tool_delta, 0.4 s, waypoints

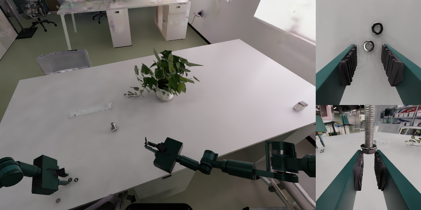R -53 732 364, -87 15 47, 47 0 88, 16. L -474 820 223, 22 97 10, 44 0 -90, 35. Base. Camera 853, 0 75 66, 100 0 0

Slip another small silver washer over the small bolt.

R502498502500500500484 L501496507500501500493
